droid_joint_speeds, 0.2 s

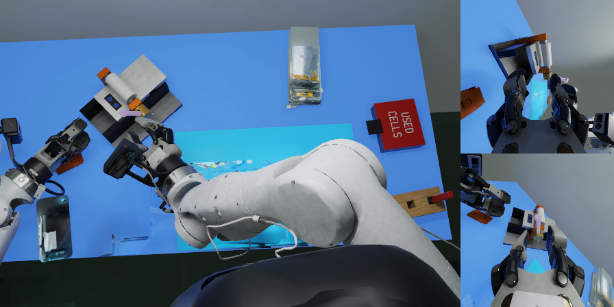R joints -164 116 117 -81 64 47 -47, 497 161 159, 86 46 -22, 50 -73 46, 35. L joints 35 -35 -5 -61 -61 -36 -27, 536 293 106, 68 -69 -23, 0 -32 95, 44. Camera 191 26 1005, 25 -5 -97, -19 -98 0

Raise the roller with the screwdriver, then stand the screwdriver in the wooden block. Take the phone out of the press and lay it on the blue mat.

[0.00, 0.00, 0.00, 0.00, -0.01, 0.00, 0.00, 0.71, 0.02, -0.10, -0.05, 0.19, -0.25, 0.06, -0.27, 0.64]
